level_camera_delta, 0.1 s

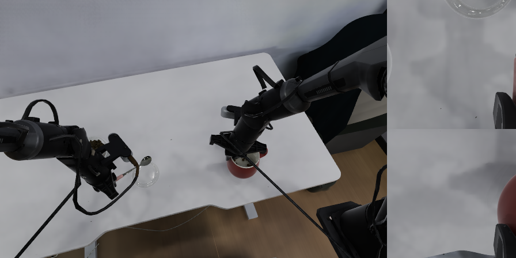R 104 583 258, -14 99 -1, 98 14 -12, 4. L -219 580 176, 7 100 -5, 67 -8 -74, 11. Camera 704, 0 86 51, 100 0 0

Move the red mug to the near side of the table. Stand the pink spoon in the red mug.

R534508527500513501496 L527489509498483494489
